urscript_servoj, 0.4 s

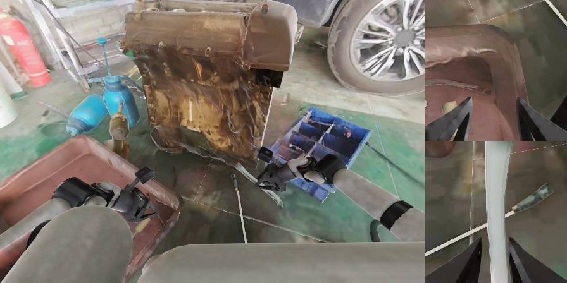R joints -5 40 -25 -101 5 26 -53, 476 -95 123, 12 69 -71, 92 -35 -19, 26. L joints 28 70 12 -128 31 42 -45, 375 253 140, 18 -54 -82, -70 -66 28, 44. Torso joints 20. Base. Camera 62 57 746, 71 1 -71, 0 -100 -2
servoj([-0.0852, 0.6936, -0.4442, -1.7603, 0.0817, 0.4607, -0.9306]) # right
rq_move(180) # right
servoj([0.4898, 1.2171, 0.2130, -2.2369, 0.5492, 0.7344, -0.7886]) # left
rq_move(130) # left
set_torso([0.020])
set_base([0.000, 0.000, 0.0000])

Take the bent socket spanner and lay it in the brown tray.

servoj([0.0235, 0.7158, -0.3552, -1.8552, 0.2858, 0.4008, -0.9578]) # right
rq_move(255) # right
servoj([0.5178, 1.1577, 0.2096, -2.2431, 0.5785, 0.5642, -0.8675]) # left
rq_move(116) # left
set_base([0.000, 0.000, -0.0005])
